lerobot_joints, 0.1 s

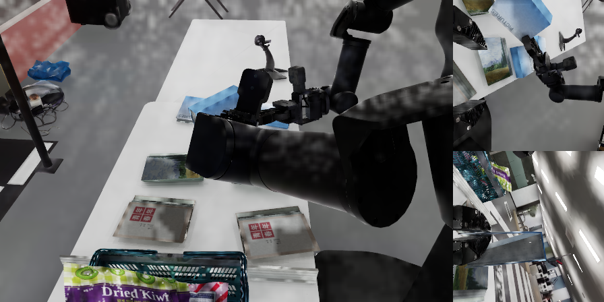R joints 154 -126 -80 -75 -88 -74 19, 404 -259 171, 86 50 6, 50 -81 -31, 2. L joints 85 138 62 -94 56 -6 -51, 376 0 278, -34 -72 -60, -91 42 1, 77. Camera 443 616 764, 2 -78 -63, -100 -3 0
{"right_j1.pos": 154.3, "right_j2.pos": -125.9, "right_j3.pos": -79.9, "right_j4.pos": -75.1, "right_j5.pos": -88.2, "right_j6.pos": -74.1, "right_j7.pos": 19.1, "right_grip.pos": 2, "left_j1.pos": 84.7, "left_j2.pos": 138.2, "left_j3.pos": 61.7, "left_j4.pos": -94.0, "left_j5.pos": 55.8, "left_j6.pos": -6.2, "left_j7.pos": -51.4, "left_grip.pos": 77}

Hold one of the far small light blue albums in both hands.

{"right_j1.pos": 156.5, "right_j2.pos": -127.6, "right_j3.pos": -79.1, "right_j4.pos": -67.5, "right_j5.pos": -85.3, "right_j6.pos": -78.0, "right_j7.pos": 30.1, "right_grip.pos": 0, "left_j1.pos": 84.6, "left_j2.pos": 138.7, "left_j3.pos": 61.9, "left_j4.pos": -94.0, "left_j5.pos": 56.0, "left_j6.pos": -5.8, "left_j7.pos": -50.9, "left_grip.pos": 81}
